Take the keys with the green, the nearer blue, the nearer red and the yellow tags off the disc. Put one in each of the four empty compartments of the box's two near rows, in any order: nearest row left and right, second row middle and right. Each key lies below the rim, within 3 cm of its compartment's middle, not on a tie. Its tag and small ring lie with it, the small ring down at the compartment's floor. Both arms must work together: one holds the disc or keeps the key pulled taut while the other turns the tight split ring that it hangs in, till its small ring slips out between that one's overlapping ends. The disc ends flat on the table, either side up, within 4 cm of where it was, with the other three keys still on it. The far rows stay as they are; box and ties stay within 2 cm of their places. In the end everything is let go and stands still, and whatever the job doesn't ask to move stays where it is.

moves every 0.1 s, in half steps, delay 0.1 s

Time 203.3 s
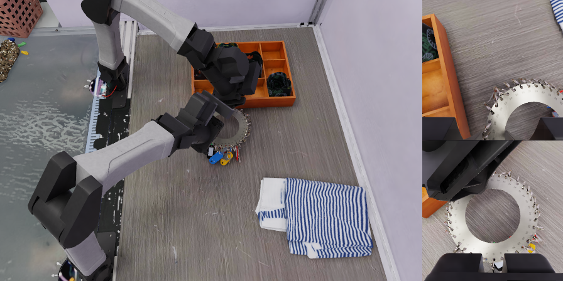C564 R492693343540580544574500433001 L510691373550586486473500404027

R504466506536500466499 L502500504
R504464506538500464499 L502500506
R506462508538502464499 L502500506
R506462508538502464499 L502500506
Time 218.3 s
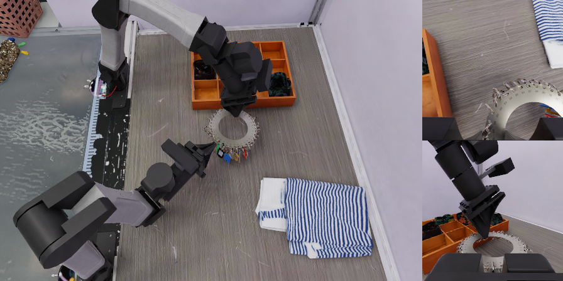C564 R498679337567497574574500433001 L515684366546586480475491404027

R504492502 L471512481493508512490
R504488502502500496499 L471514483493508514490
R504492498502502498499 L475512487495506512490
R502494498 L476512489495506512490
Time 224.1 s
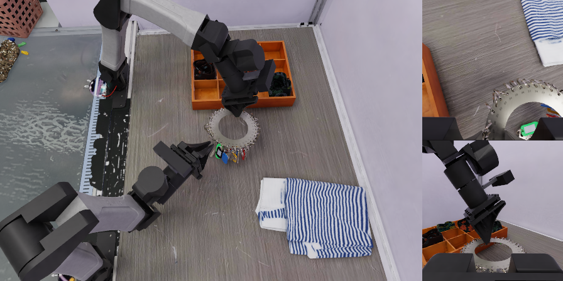C564 R496673334567492574574500433010 L516682365545586475467490406027

R485642471458502542500 L543474476486510489490
R495642472454506548500 L555472479489518487490
R505642472450506552500 L569472479491524486490
R509638474448508552500 L569472481493528486490
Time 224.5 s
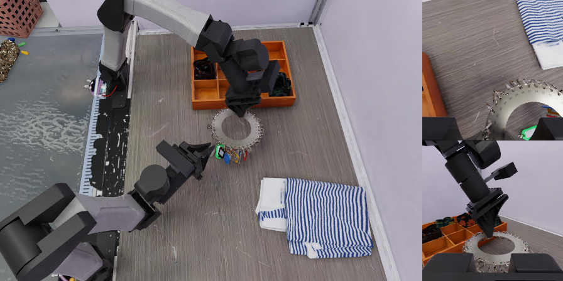C564 R497675334568498574574501432010 L520682364545585473463490408027

R509644470445508556500 L563472483495530486490
R494652468450506552500 L543476482492524490490
R482654463454504548500 L525480481490518494490
R472650461458502544500 L513482483490510496490
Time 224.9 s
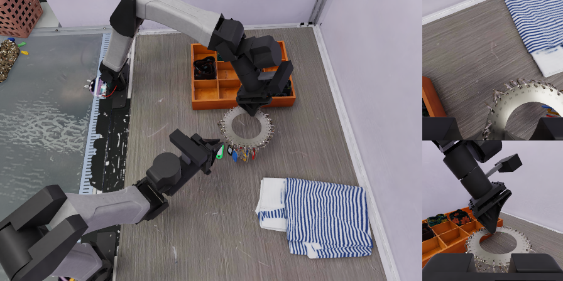C564 R502674336569506572572501430010 L528681365546583469453494412027

R472640463460502540500 L513482481488508495490
R484634465458504542500 L531480481490512494490
R494632468456506546500 L543478480490518492490
R499628468454506546500 L551478482490522490490
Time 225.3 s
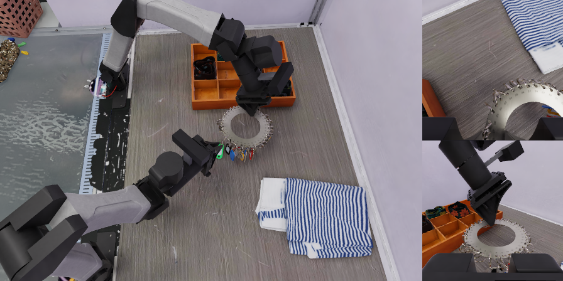C564 R503677335569512571571501430010 L528681364545584468449495414027

R496634464454508548500 L547478486490520490490
R482648459454506548500 L531480485490516494490
R472656457456504546500 L519482483490510496490
R468656456458502544500 L513482481490508498490
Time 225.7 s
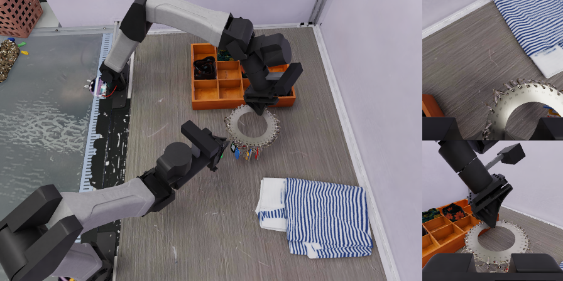C564 R507674336571516569570500428010 L534680365545582466442497418027

R470648459462502542500 L511482480488506497490
R470644461464502540500 L513482481488504495490
R470640463464502538500 L513482481488504495490
R470640463464502538500 L513482481488504495490
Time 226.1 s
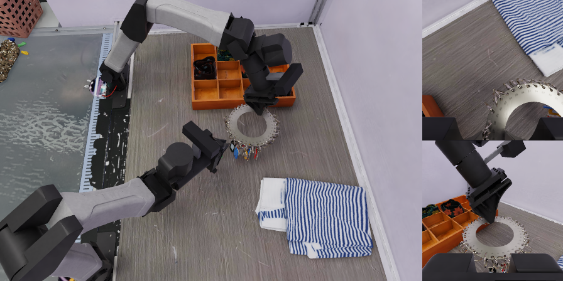C564 R507676336571519568569500428010 L533680365544583465441497419027

R470640463464502538500 L513482481488504495490
R470640463464502538500 L513482481488504495490
R470640463464502538500 L513482481488502495490
R470640463464502538500 L513482481488502495490
R470632465466502538500 L513482481488504495490
R470608467470500533500 L519482481488506495490
R473576473479500525500 L525482481488510495490
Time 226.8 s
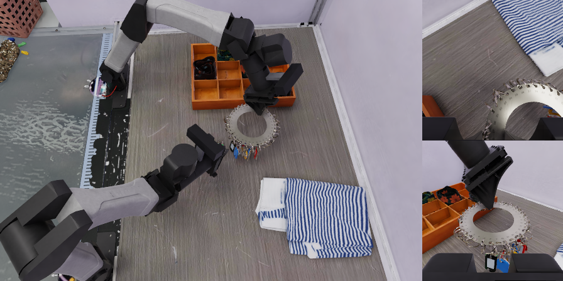C564 R506684334569528566569500428010 L534680365544583465441497419027

R477556477483500519500 L531480481488512493490
R477552481485500517500 L533480484490512494490
R479550481485500515500 L531482485490512494490
R479550481485500515500 L525482485490510496490
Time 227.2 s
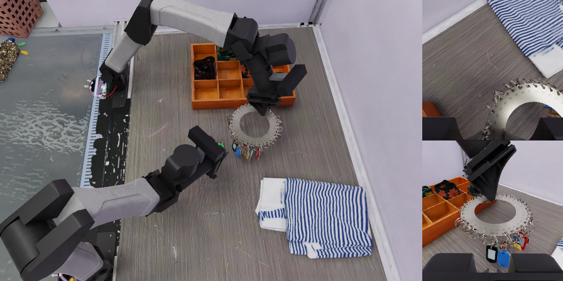C564 R506686334569530566569500427010 L536680364543582464438498422027

R477550481485500515500 L517484485490508496490
R477550483485500517500 L513484485488506497490
R477550483487498517500 L511484484488504497490
R477550483487498517500 L513484483488504497490
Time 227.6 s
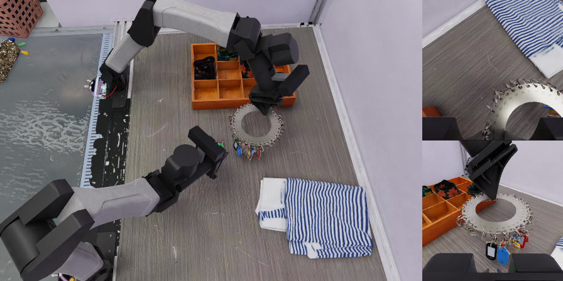C564 R506686334569531565569500427010 L537680364543582463435499424027

R477550483487498517500 L513484485488504495490
R477550483487500517500 L515484485488504495490
R477550483485500517500 L515484485488502495490
R477550483487500517500 L515484485488502495490
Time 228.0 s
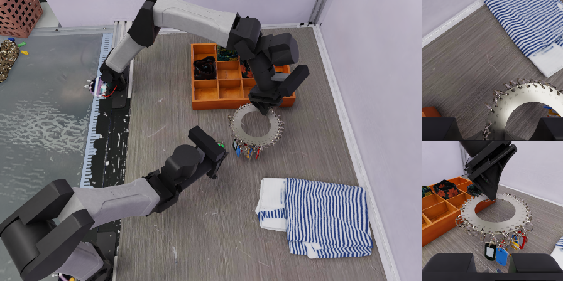C564 R506686333569531565568500427010 L537680364542583463435499424027

R477550483487498517500 L515484485488502495490
R477550483487498517500 L515484485488502495490
R477550483487498517500 L515484485488502495490
R477550483487498517500 L515484485488502495490
R477550483487500517500 L515484485488502495490
R479546485487500515500 L513486489490500496490
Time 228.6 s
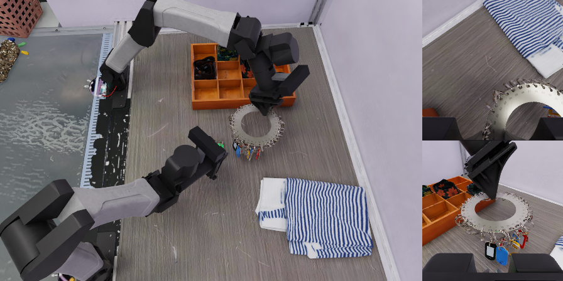C564 R506687333569531565568500427010 L538679364542582461434498425027

R479542485487500515500 L510490490494500498490
R479542487487498515500 L506494494
R479542487487498515500 L506494494
R480540489489498514500 L500498496
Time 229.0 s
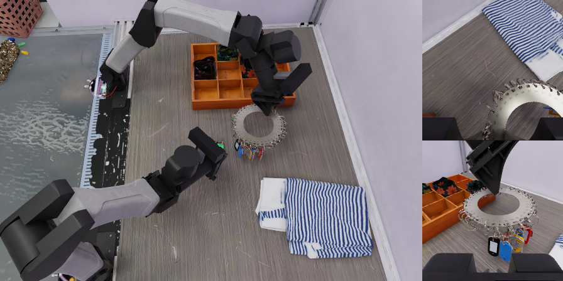C564 R505687333569532565568500427010 L539678363543580459434497425027

R480538489489498514500 L500498496
R480538489489498514500
R480538489489498514500 L500498496
R481538487489498514500 L500498496
R481538487489500514500
R483536487489500512500
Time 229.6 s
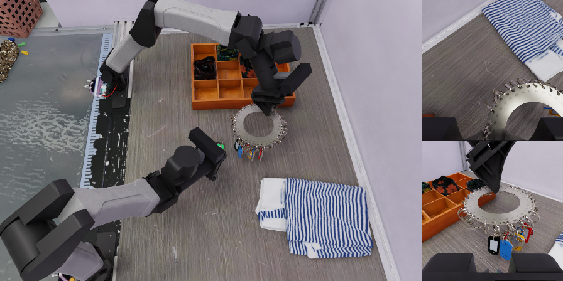C564 R505688333569533564568500427010 L539678363543580459434497425027

R484530489491500512500
R486528491492498510500
R484528491492498510500
R486526491492498510500
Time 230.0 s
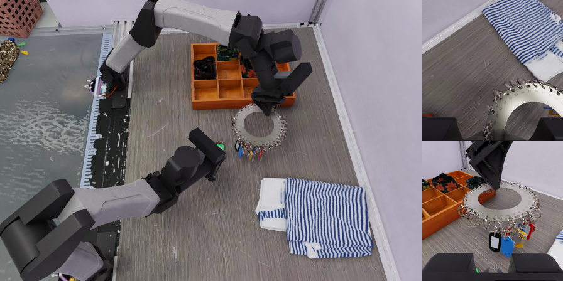C564 R505689332569534564568500427010 L539678362543580458434496425027

R486528491492500510500
R486528491492500510500
R486526491492500510500
R496508502485494517500 L498506500500504500490
R505490512477488523500 L496514500502508502490
R513474519469484531500 L496522500502512502490
R513472519464484534500 L494528502504514504490
